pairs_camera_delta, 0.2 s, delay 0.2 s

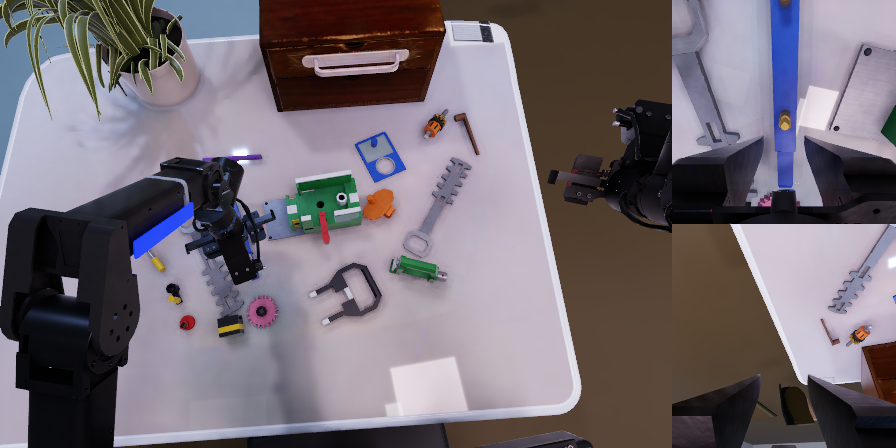R 364 -58 514, 17 -20 96, -97 -22 13, 41. L -194 42 751, 3 38 92, 93 -35 11, 41. Camera 759, -2 -30 -95

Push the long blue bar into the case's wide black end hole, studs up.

R: position x=+0 y=+0 z=+0 rotation rx=+0.0 ry=-0.1 rz=+0.0 grip=-1 | L: position x=+0 y=+2 z=+12 rotation rx=+0.6 ry=-0.1 rz=-0.1 grip=-1
